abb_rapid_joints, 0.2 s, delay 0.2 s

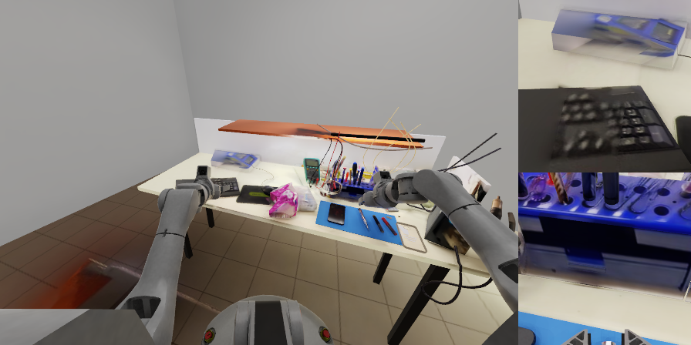R joints -61 -40 -5 -85 56 -59 -20, 458 -449 63, 71 -11 -69, -17 -99 -1, 19. L joints 68 0 0 -103 1 55 1, 508 233 129, 89 2 -45, 1 -100 -1, 119. Base. Camera -243 26 587, 89 0 -46, -1 -100 -1
T_ROB_R: MoveAbsJ [-61.3,-40.3,-5.2,-85.4,56.0,-58.6,-20.4], vmax, fine, tool0;
T_ROB_R: g_MoveTo 19.0;
T_ROB_L: MoveAbsJ [68.4,-0.3,0.2,-102.6,0.6,55.0,0.9], vmax, fine, tool0;
T_ROB_L: g_MoveTo 118.9;
Set_base [0.0,0.0,0.0];

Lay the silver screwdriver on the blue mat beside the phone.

T_ROB_R: MoveAbsJ [-80.3,-40.0,11.2,-109.8,65.4,-63.0,-31.3], vmax, fine, tool0;
T_ROB_R: g_MoveTo 18.8;
